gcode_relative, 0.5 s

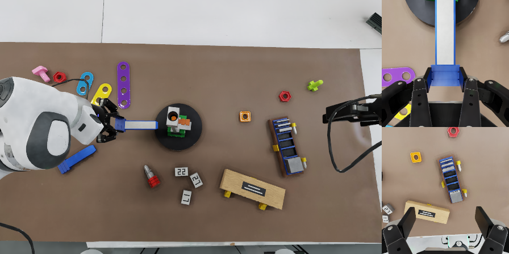R 544 -358 333, 0 1 -100, -8 -100 -1, 88. L 570 243 111, 0 -29 -96, -100 -1 0, 46. Camera 459 9 765, 16 -2 -99, 0 -100 2

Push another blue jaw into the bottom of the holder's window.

T2 G91 G1 X3.4 Y-21.7 Z-10.5 A-0.2 B-0.2 C-2.1 S6.3
